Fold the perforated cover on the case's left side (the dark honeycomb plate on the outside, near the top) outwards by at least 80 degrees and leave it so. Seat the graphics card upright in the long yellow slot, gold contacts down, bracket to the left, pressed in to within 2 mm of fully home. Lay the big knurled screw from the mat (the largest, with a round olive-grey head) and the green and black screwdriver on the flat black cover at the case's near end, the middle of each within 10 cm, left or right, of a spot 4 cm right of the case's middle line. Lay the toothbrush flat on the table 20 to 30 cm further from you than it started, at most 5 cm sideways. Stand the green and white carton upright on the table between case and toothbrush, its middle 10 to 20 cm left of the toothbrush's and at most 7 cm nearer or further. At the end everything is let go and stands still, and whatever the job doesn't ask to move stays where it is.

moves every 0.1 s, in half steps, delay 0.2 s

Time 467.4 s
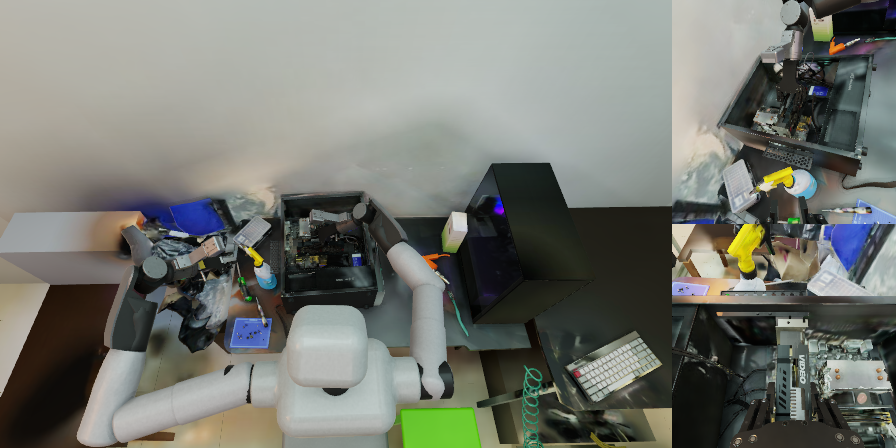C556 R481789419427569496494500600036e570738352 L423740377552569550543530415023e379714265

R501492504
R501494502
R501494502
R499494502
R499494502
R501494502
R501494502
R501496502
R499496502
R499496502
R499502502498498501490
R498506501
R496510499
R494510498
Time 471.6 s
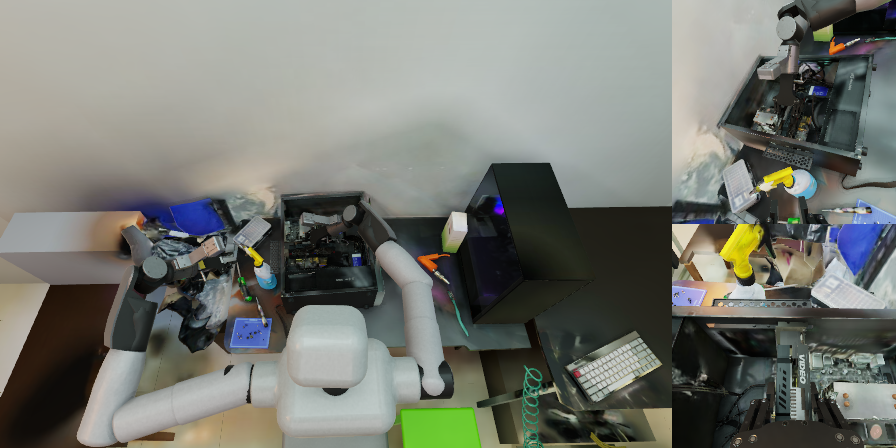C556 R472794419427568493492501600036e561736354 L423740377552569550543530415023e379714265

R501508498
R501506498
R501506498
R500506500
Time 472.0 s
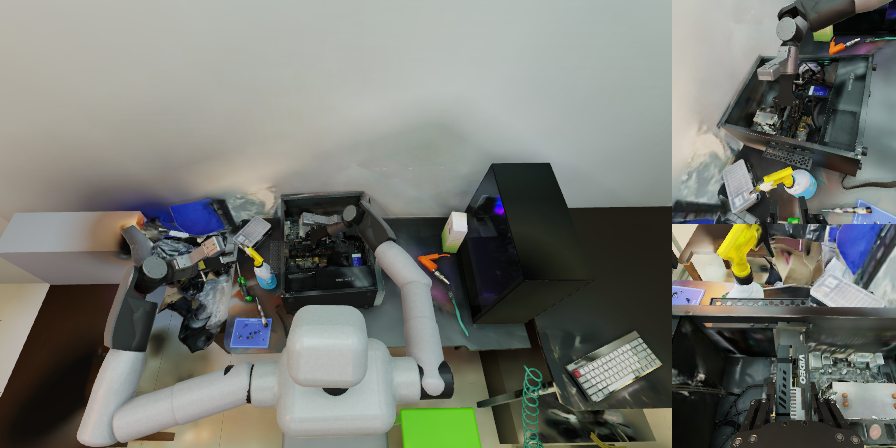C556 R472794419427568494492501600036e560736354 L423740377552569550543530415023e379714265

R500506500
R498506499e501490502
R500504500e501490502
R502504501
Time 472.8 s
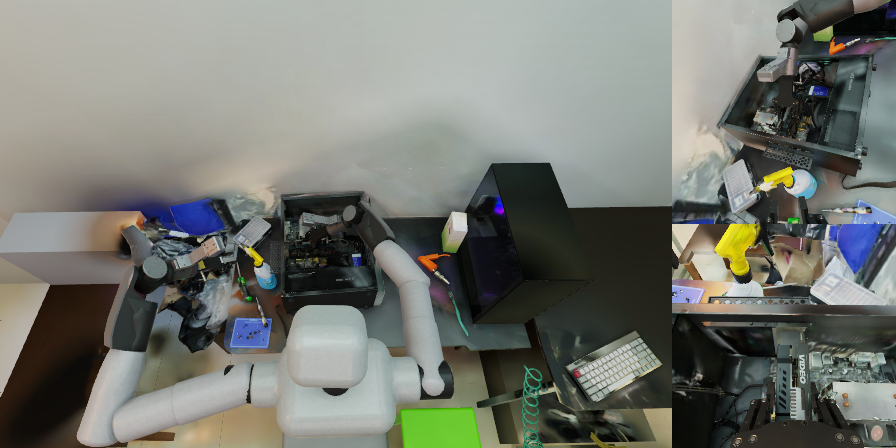C556 R472795419427568493492502600036e559735354 L423740377552569550543530415023e379714265

R500508500501500496490
R499510502
R498510501501500496490
R498506499
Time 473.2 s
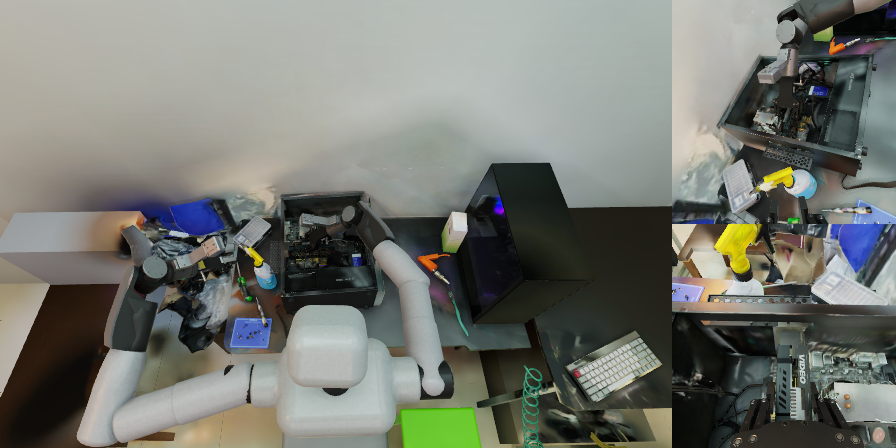C556 R471796419428569493492501600036e558735354 L423740377552569550543530415023e379714265

R498506499501500496490
R500506500
R500506500
R499506502
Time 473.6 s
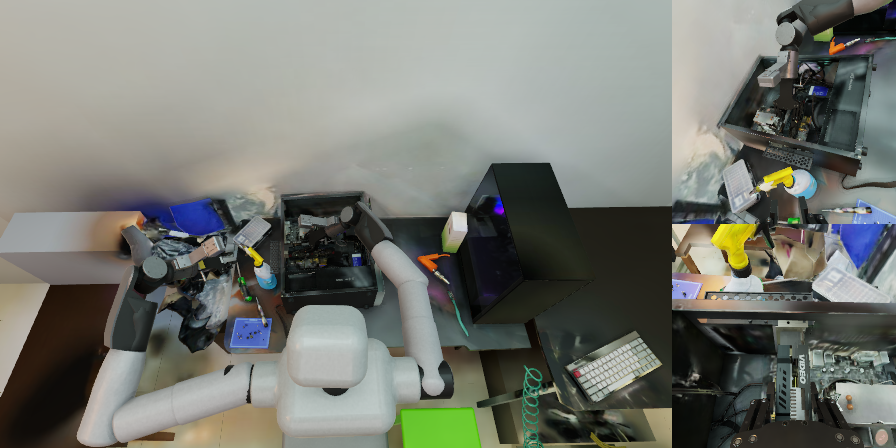C556 R471798419429570493491501600036e557735354 L423740377552569550543530415023e379714265

R500506500
R502506501
R502508501
R502510501
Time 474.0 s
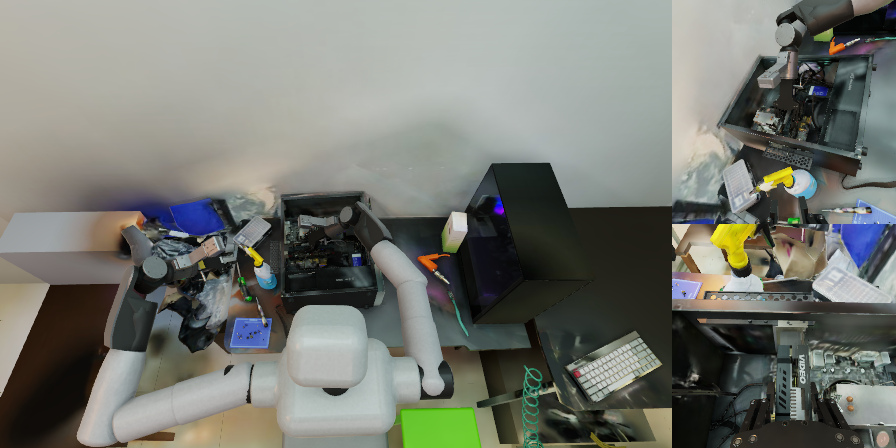C556 R471798419429570493491501600036e557735354 L423740377552569550543530415023e379714265

R502510501e498494501
R502510501e499492502
R504510501
R504510501
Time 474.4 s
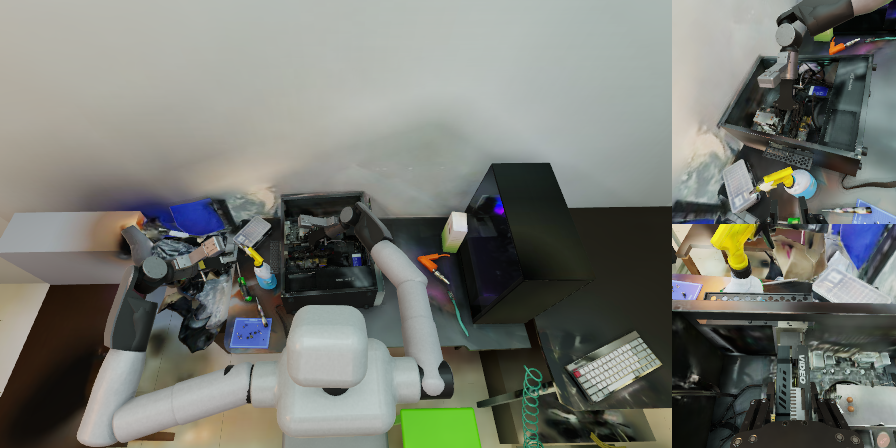C556 R471798419428569493491501600036e557734354 L423740377552569550543530415023e379714265

R504510501
R502510501
R502510501
R500500500500500500490
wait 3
R500502500500500500517
R500502500500500500517
R500502500500500500515
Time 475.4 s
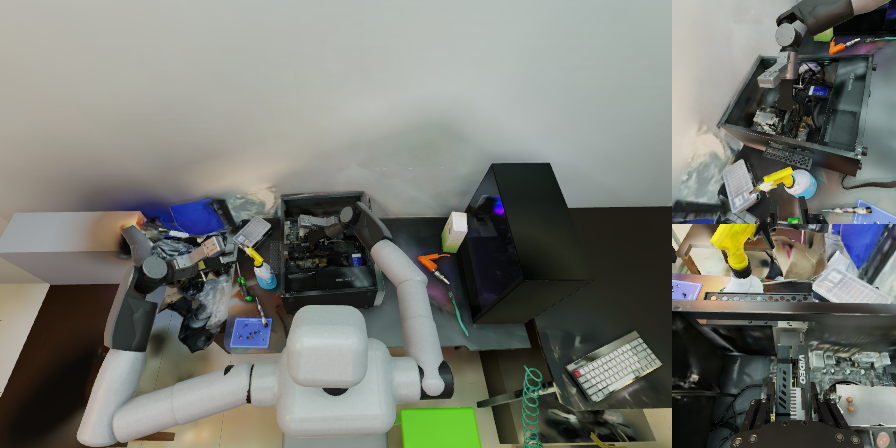C556 R471798419428569493491501600036e556734355 L423740377552569550543530415023e379714265

R502506499
R504506499
R504506499
R502506499
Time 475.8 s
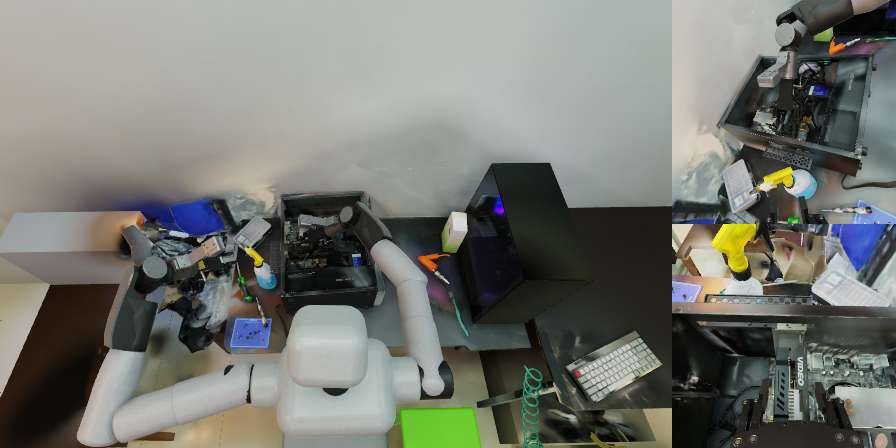C556 R471797419428569493491501600051e559733355 L423740377552569550543530415023e379714265

R518488501
R535470501
R546444506
R547432504
R548414505
R550404505
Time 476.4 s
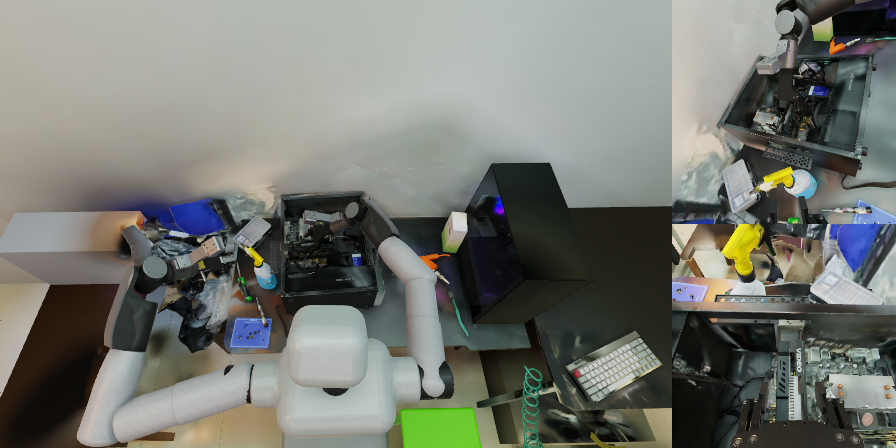C556 R477788419428569493491501600051e565729355 L423740377552569550543530415023e379714265

R552398508
R550398505
R532438504
R514478504
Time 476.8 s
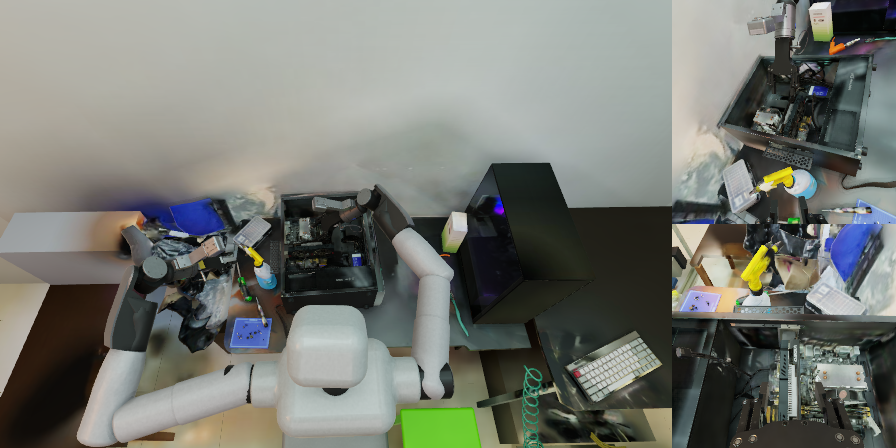C556 R486768420428569493491501600051e573722355 L423740377552569550543530415023e379714265

R503506497
R503508497
R504508499
R504506499
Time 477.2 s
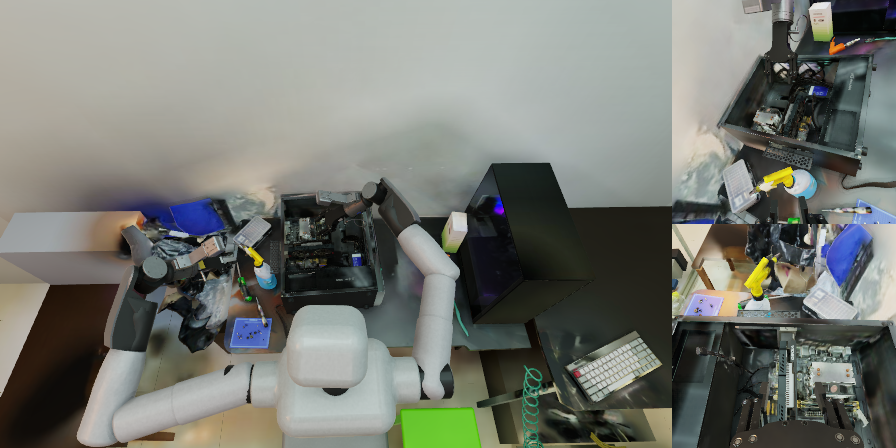C556 R487764420428569493491500600051e576719355 L423740377552569550543530415023e379714265

R504506499
R504508499
R504508499
R504508499
R504506499
R504506499
R502506499
R502506499
R504506501
R504506499
R502506499
R502506499
R502506499
R502506499
R502506499
R502506499
R502506499
R502504501
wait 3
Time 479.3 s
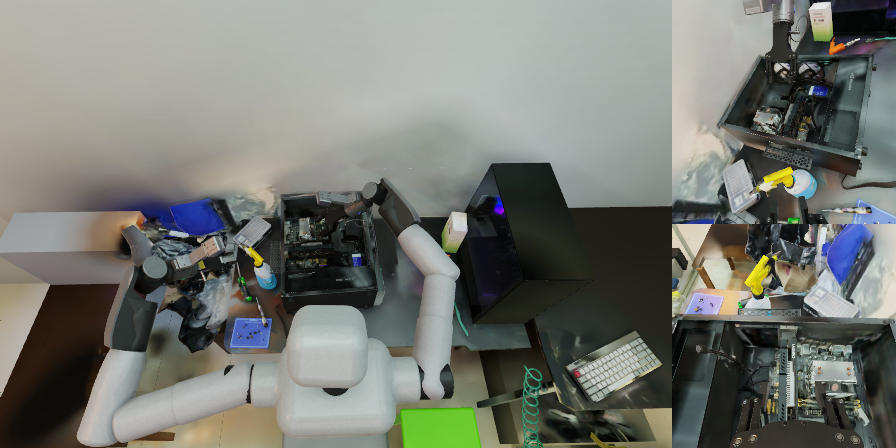C556 R488765421428569493491501600051e578719354 L423740377552569550543530415023e379714265

hold
R517498507505514503519
R536496514509530506519
R554496514510536511513
R557496513510534511500
R558498514510534511500
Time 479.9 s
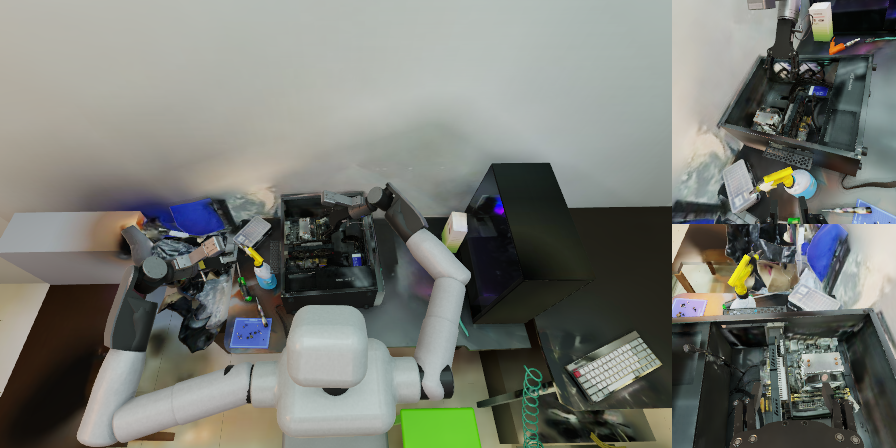C556 R494764424426566510509495599070e587721350 L423740377552569550543530415023e379714265

R558498515510534509500
R560502514510536509500
R560502514510536509500
R566508516510534509500
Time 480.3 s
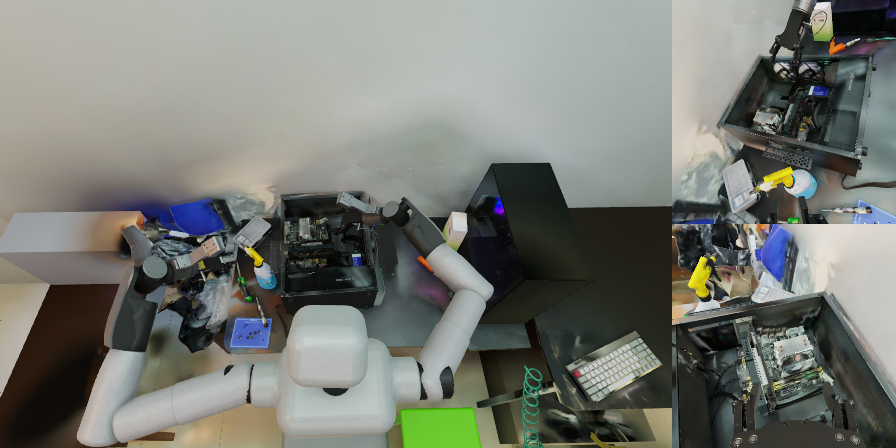C556 R505763428427559534535489593070e602727341 L423740377552569550543530415023e379714265

R568508516510534509500e543538447
R572510517510534509500e537538448
R571514515510534509500
R547512508505522505500
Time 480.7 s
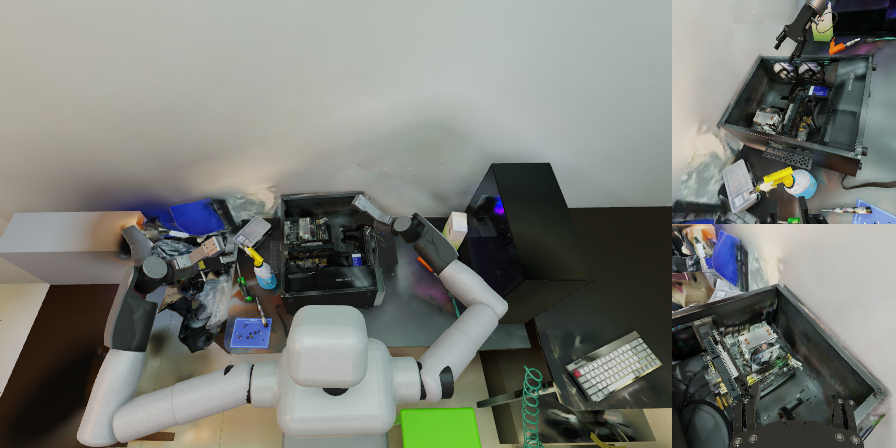C556 R519764432435551556557484580070e610732331 L423740377552569550543530415023e379714265

R546512506505520505500
R560508514509526506500
R555514511507522504500
R554516508505520503500
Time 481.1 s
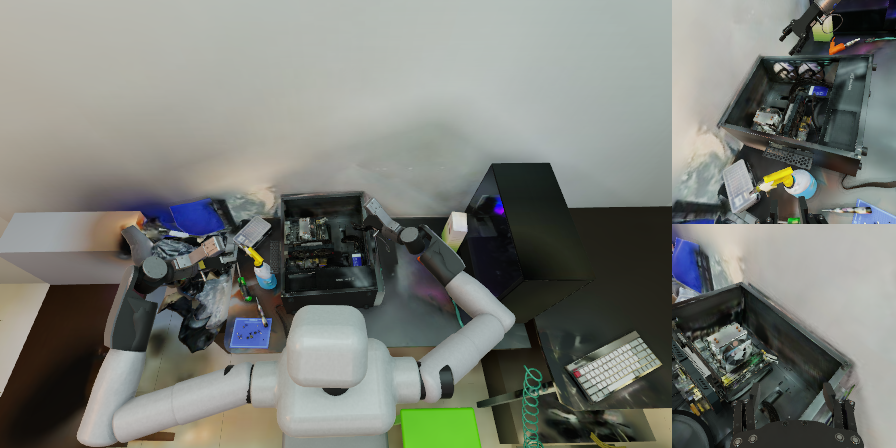C556 R530766435445545570572483568070e615736324 L423740377552569550543530415023e379714265

R561514510507524506500
R561516510507524504500
R561518506507522504500e510518470
R565518505507524506500e511518468
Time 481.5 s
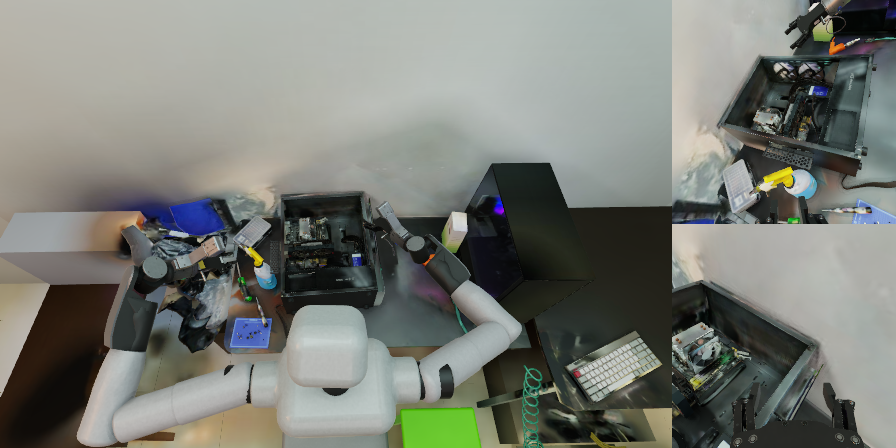C556 R542769438455540580582482554070e618738319 L423740377552569550543530415023e379714265

R567522503505524505500
R566522501505524503500
R570520500507526504500
R567522497505524503500
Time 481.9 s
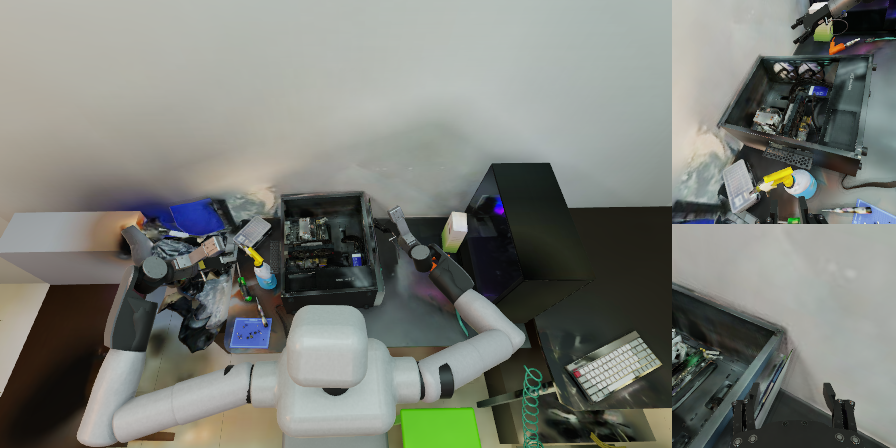C556 R555771439468534589590483539070e620740313 L423740377552569550543530415023e379714265

R566524493505524505500
R569520489507526506500
R565522488505524503500
R564522484503524503500
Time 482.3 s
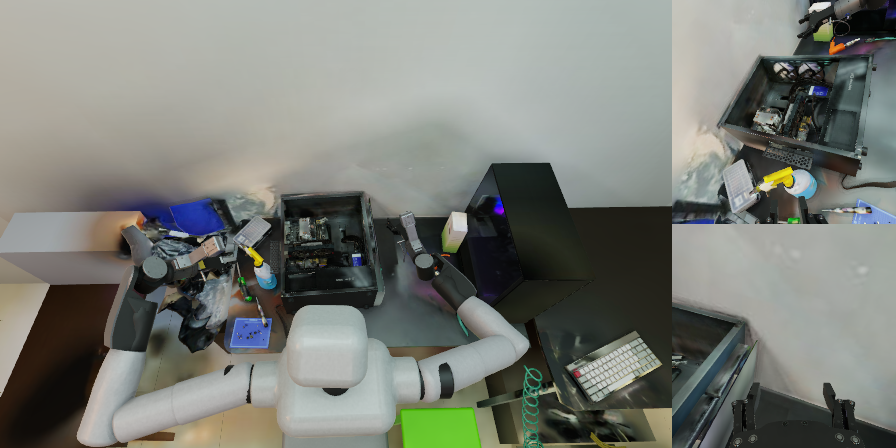C556 R569775438484528595597485521070e621741309 L423740377552569550543530415023e379714265

R569520481505526505500e503514474
R563520482505524505500e502516476
R560524477504524507500
R562524475504526507500
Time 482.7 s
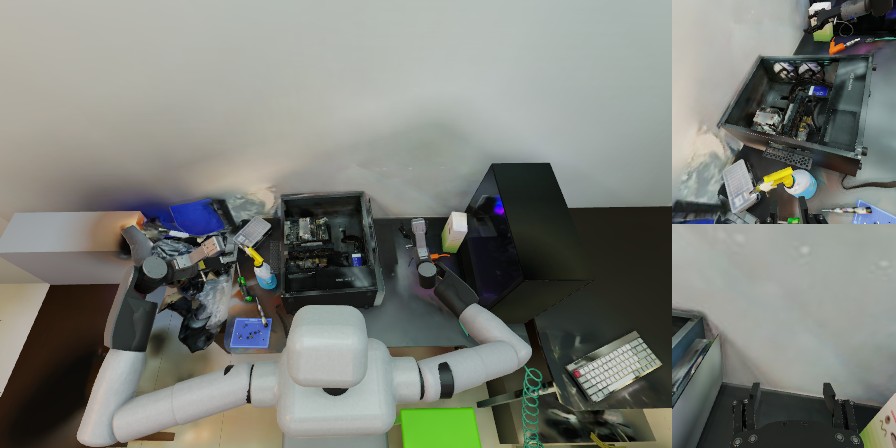C556 R582779436500524597599487503070e622742305 L423740377552569550543530415023e379714265

R560520477503524505500
R561518475503522505500
R565518472505524505500
R563520473505524505500
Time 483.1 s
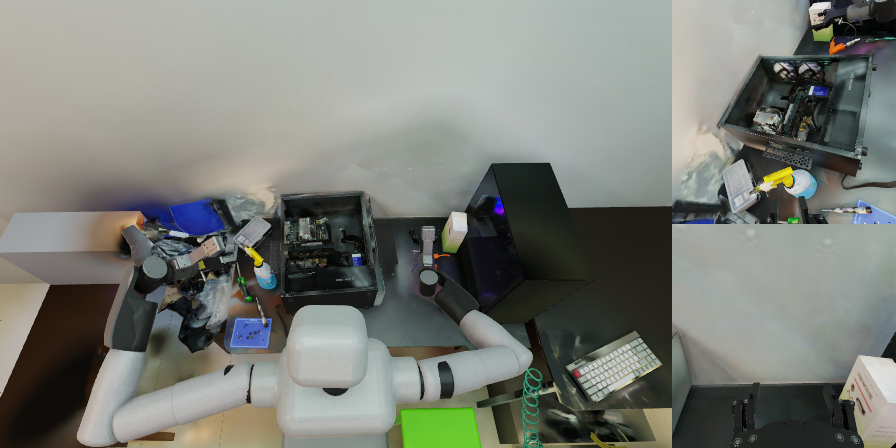C556 R596783430518521596598492483070e623743302 L423740377552569550543530415023e379714265

R565522474503524505500
R569520475505526505500
R564518476505524505500e496516484
R540514484501514504500e497514487
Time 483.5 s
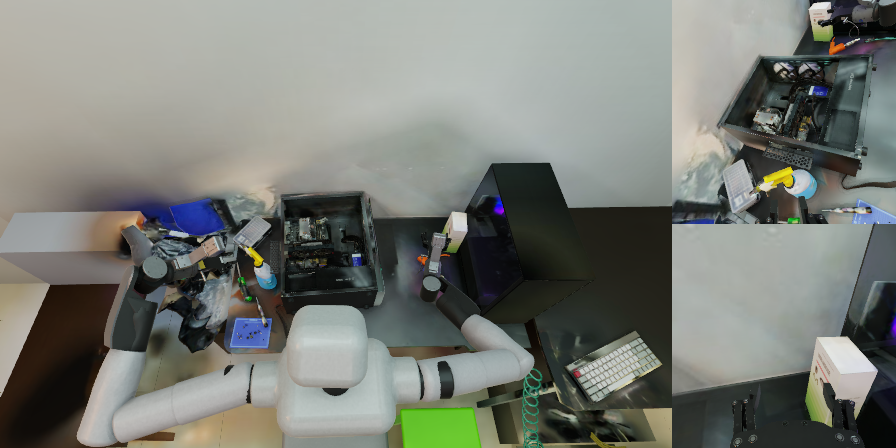C556 R607786425532518593595496468070e623744300 L423740377552569550543530415023e379714265

R533512492501510502500
R537510500501510502500
R537510502501510502500
R529508501501506502500
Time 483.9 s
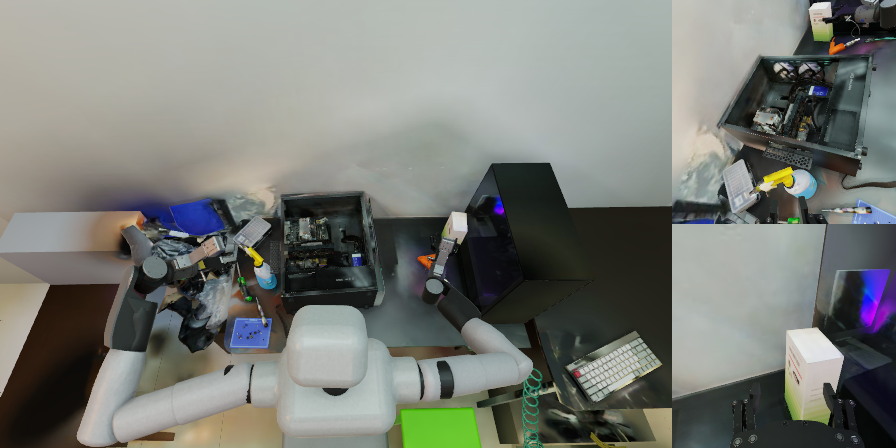C556 R615788424539518590592499460070e622746298 L423740377552569550543530415023e379714265

R523506500501504502500
R521504499500504500500
R518502501500504500500
R516502500500504500500
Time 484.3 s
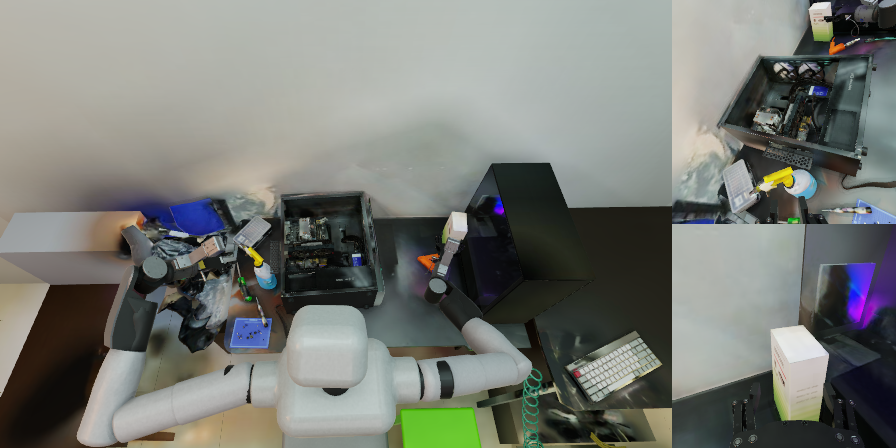C556 R620790424542518589590500457070e622747298 L423740377552569550543530415023e379714265

R514502502502504501500
R514502502
R512500501501504502500
R506500502
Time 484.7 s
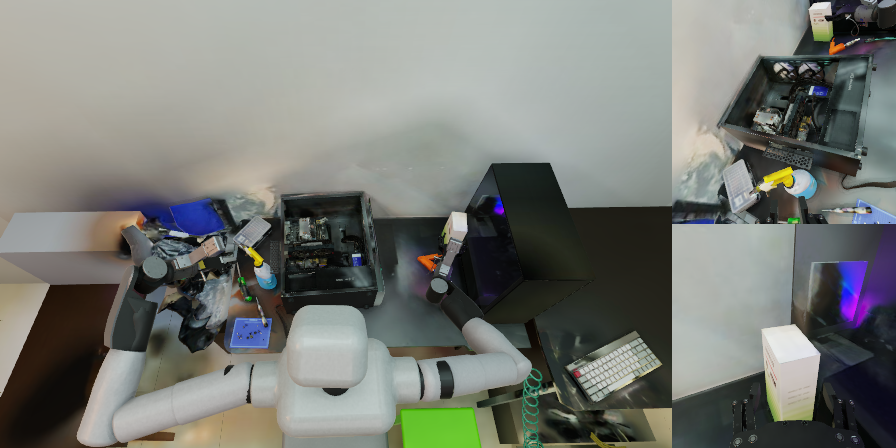C556 R623791424544518588589500455070e622747298 L423740377552569550543530415023e379714265

hold
hold
R502496501
R502496501
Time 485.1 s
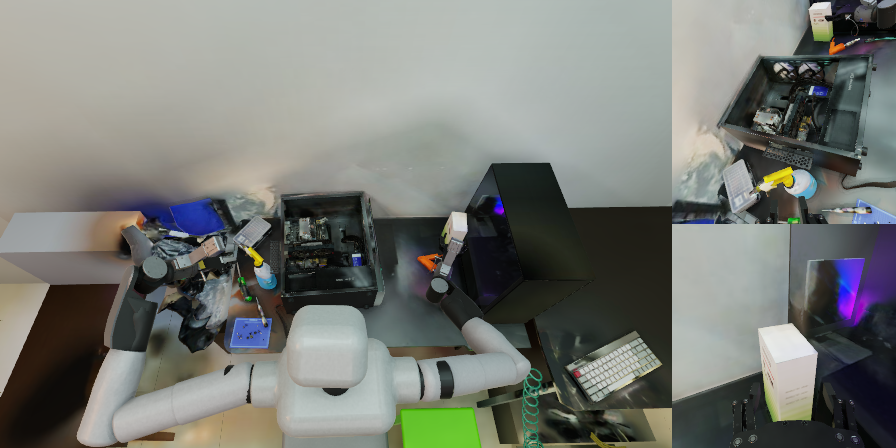C556 R624791424545518587589501454070e621747298 L423740377552569550543530415023e379714265

R502496501
R502496501
R502496501
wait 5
R502500507
R503502511
R503504511
R503504511
R505504512
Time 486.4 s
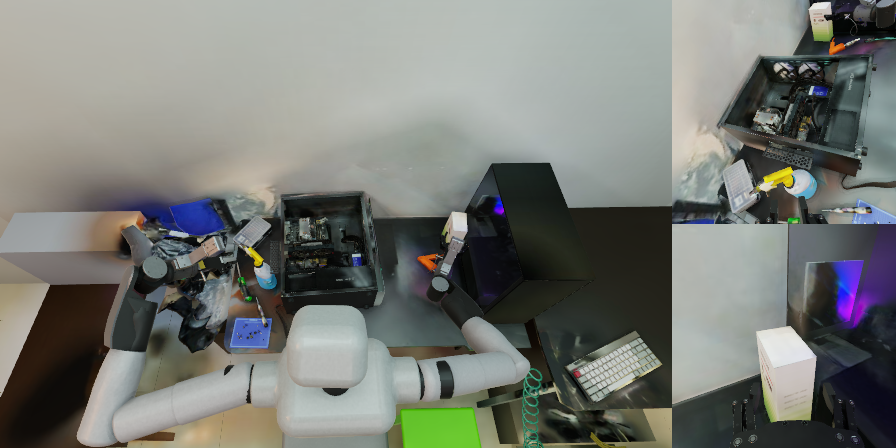C556 R624791425545518587589501454070e621748299 L423740377552569550543530415023e379714265

R506504510
R505504512
R505504514
R503502511
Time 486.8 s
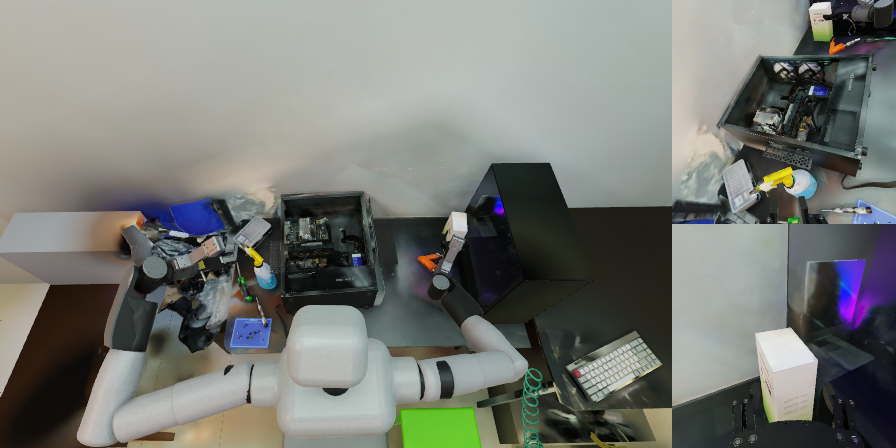C556 R625791427545518587589501454070e620749300 L423740377552569550543530415023e379714265

R503504511
R505504512
R505504512
R505504512
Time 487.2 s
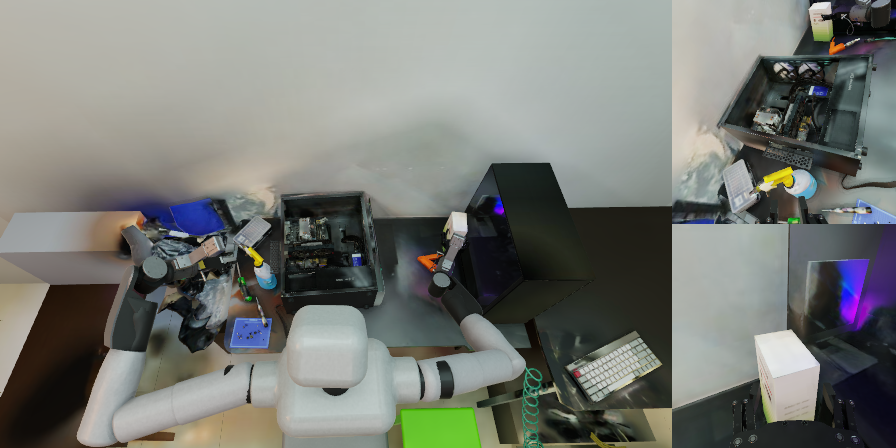C556 R626792429545518587589501454070e620750301 L423740377552569550543530415023e379714265

R503504511
R503504511
R503504513
R501504513
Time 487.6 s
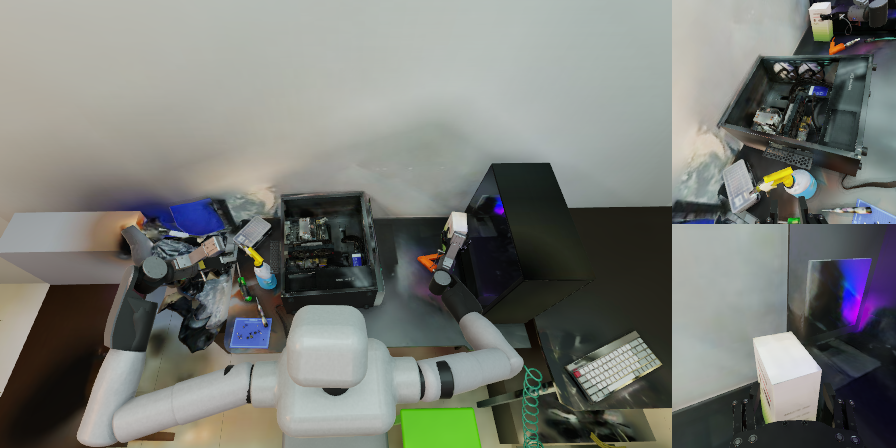C556 R628792431545518587589501454070e619751303 L423740377552569550543530415023e379714265

R501502513
R499504512
R498504514
R497504512
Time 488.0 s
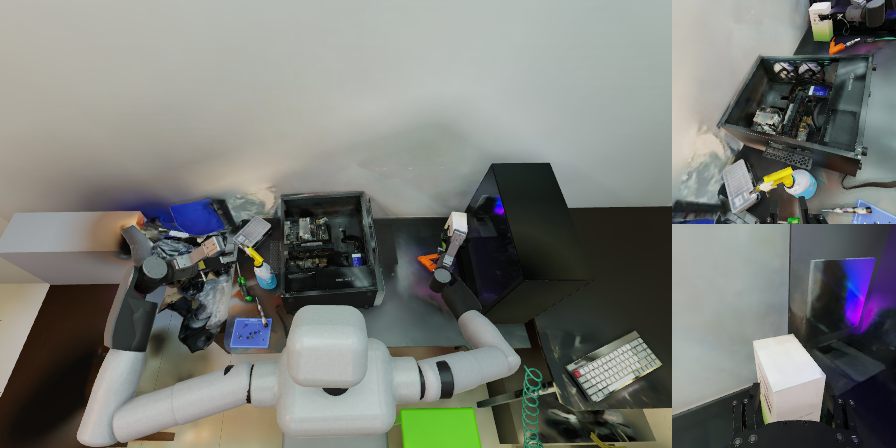C556 R628792434546518587589502454070e618752304 L423740377552569550543530415023e379714265

R498502508
R497504503
R496504501
R496504501
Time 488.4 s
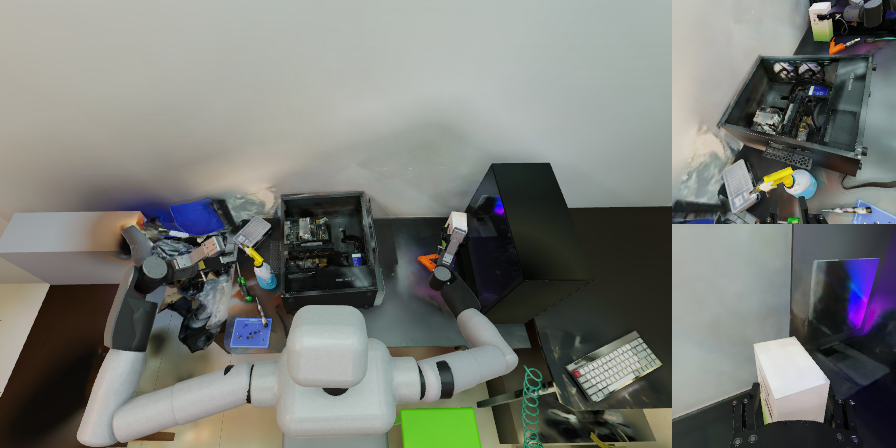C556 R628792435546517587588502453070e617752305 L423740377552569550543530415023e379714265

R496504501
R496504501
R498504501
R498504501
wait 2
R493502502498498499492
R489502503498498499492
R491500502500500500484
R494498500502500501484
R498500501500500500484
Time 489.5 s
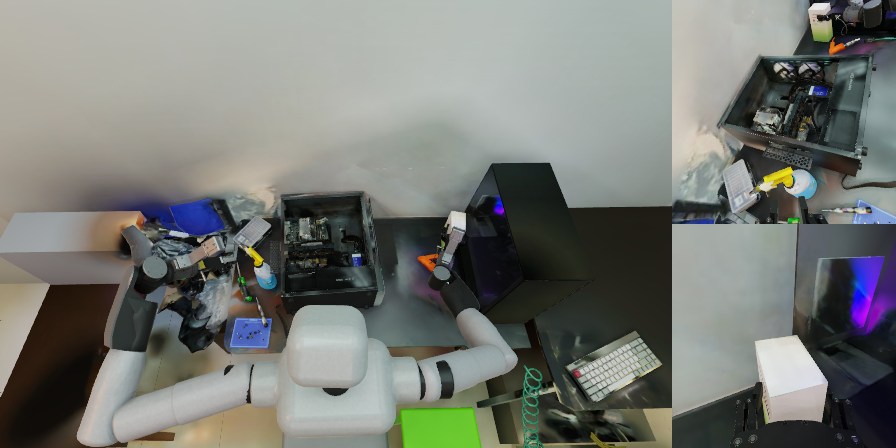C556 R627793436545518587589501454061e617753305 L423740377552569550543530415023e379714265

R498500501500500500484
R498500499500500500484
R500500500500500500484
R500500500500500500492
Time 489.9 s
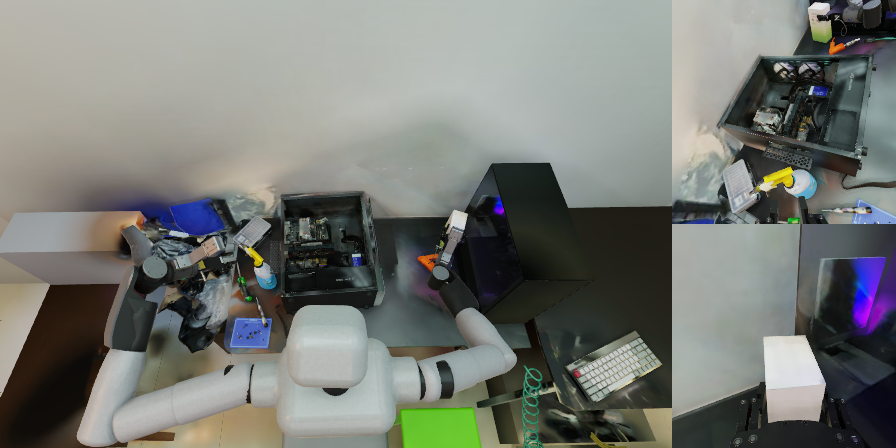C556 R627793436545518587589501454055e616753306 L423740377552569550543530415023e379714265

R501500498500500500492
R484490500500500500492
R470484502
R472484505
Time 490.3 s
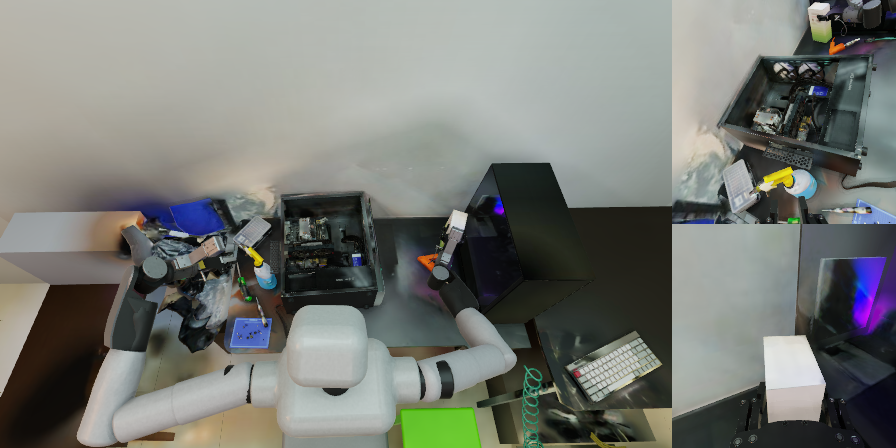C556 R626793436545518587589501454055e616753306 L423740377552569550543530415023e379714265

R469466506
R462448504
R470456504
R491478504
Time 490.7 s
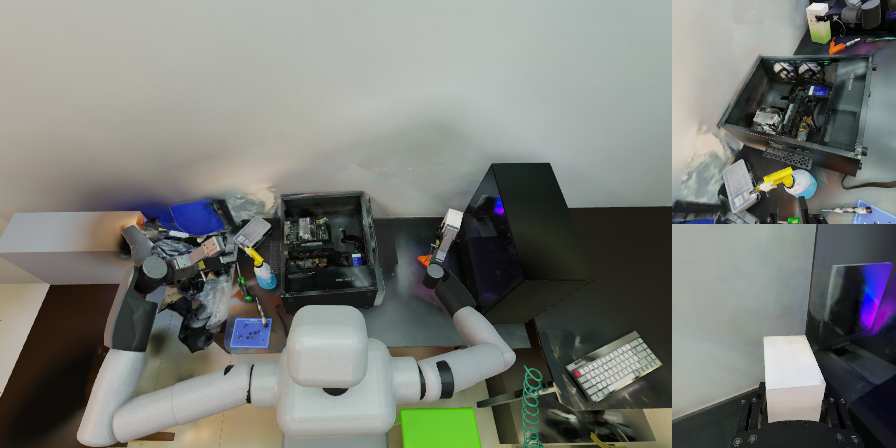C556 R619788436545519587589500454055e616753307 L423740377552569550543530415023e379714265

R504496501
R504496501
R504496499
R502496499
R502496501
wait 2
R502496501
R502496501
hold
R471498499500490500490
R439498496501480498490
R429502496501476498490
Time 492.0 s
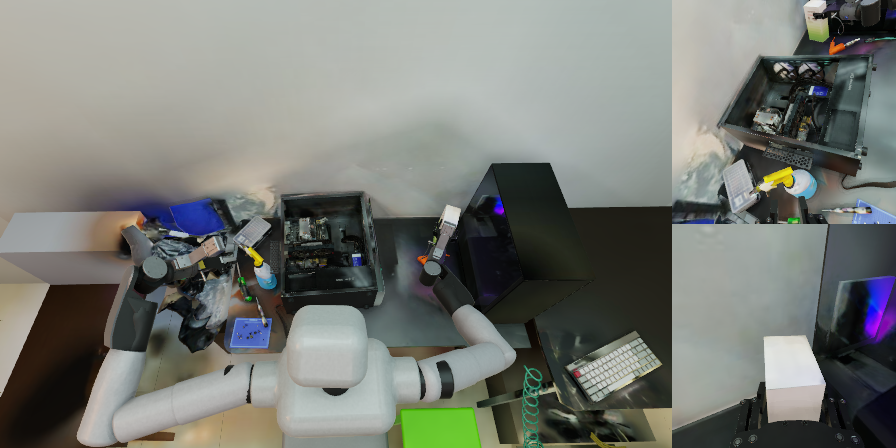C556 R616784437543518588590501456055e617752307 L423740377552569550543530415023e379714265

R429504494498474499490
R427502493498474499490
R431502494501476498490
R429504494501476498490e499508489
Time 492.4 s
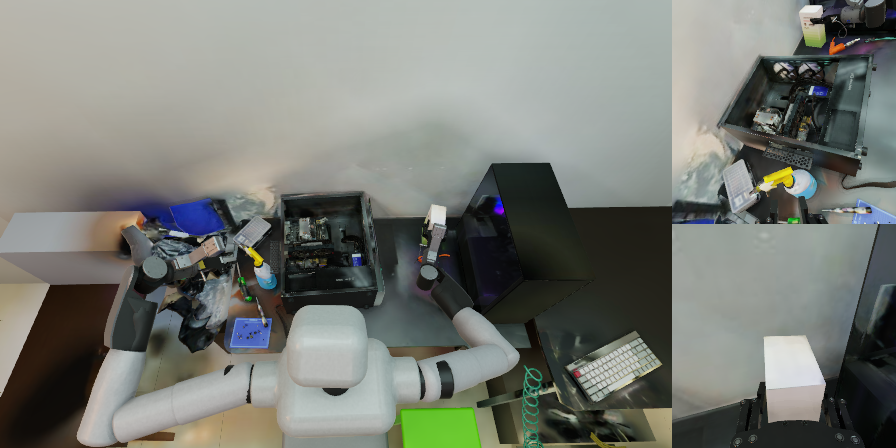C556 R601784436527517595596500473055e618751305 L423740377552569550543530415023e379714265

R427504493498474499490e499508489
R430504492498476501490
R436508493500478500490
R443510495501482498490
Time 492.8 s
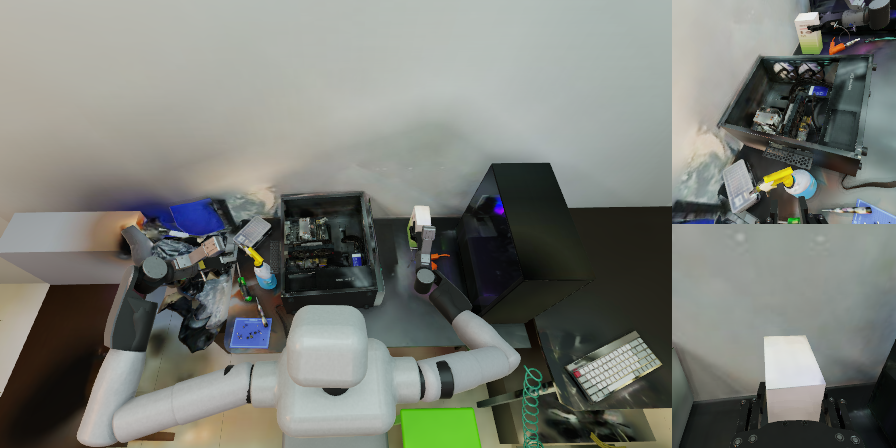C556 R587784436510518598599500490055e618751304 L423740377552569550543530415023e379714265

R452512495498484499490
R470508496498490499490
R486512498
R492522498
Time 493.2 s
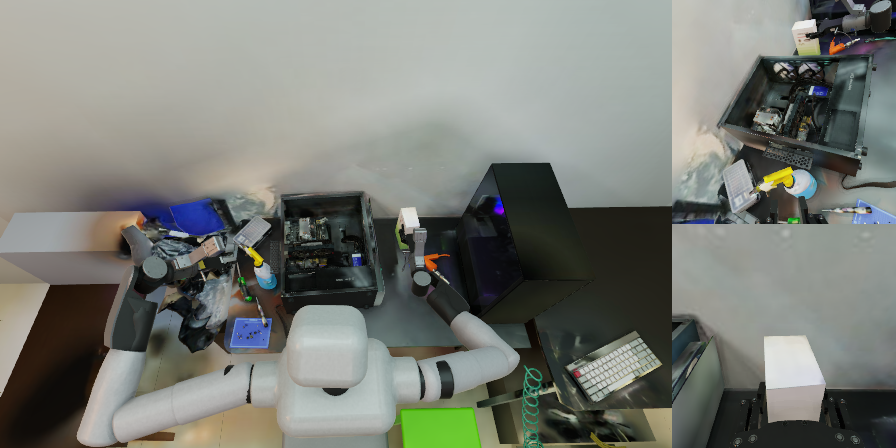C556 R578785435500518598600499500055e618752304 L423740377552569550543530415023e379714265

R494526498499498502490
R494524498
R494522498
R495520497
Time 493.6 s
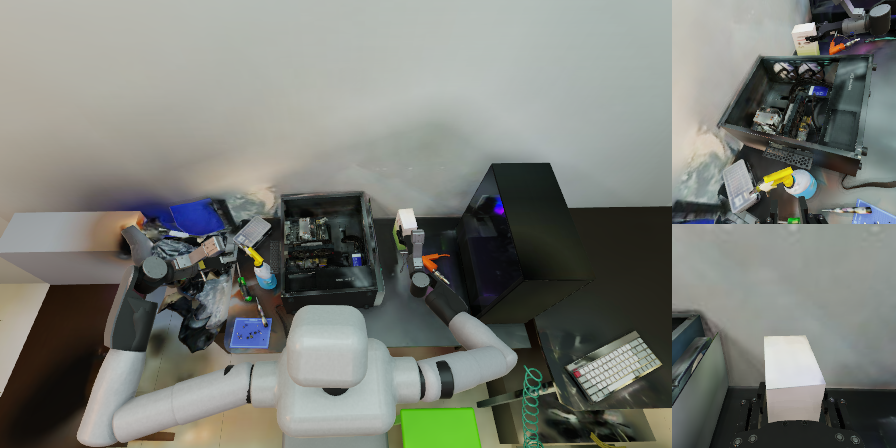C556 R577788435499517598600499501055e617753304 L423740377552569550543530415023e379714265

R497520497
R499520498
R499516498
R499510498
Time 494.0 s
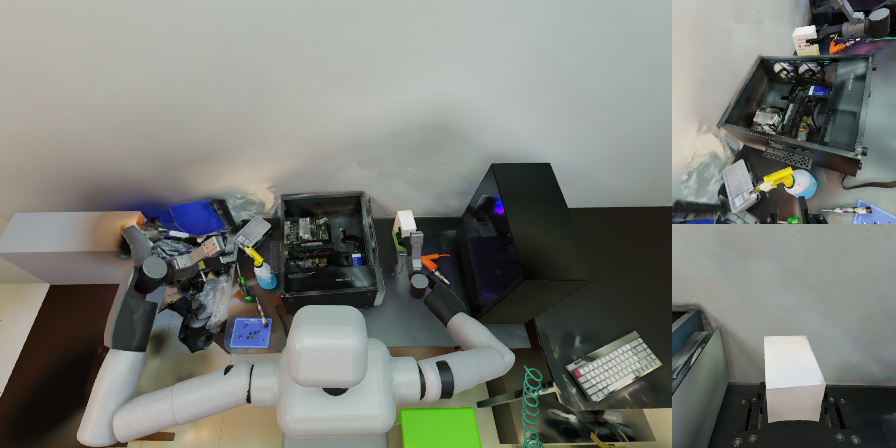C556 R577791435499517598600499501055e616754304 L423740377552569550543530415023e379714265

R499506498
R499506498
R499506498
R498504499
hold
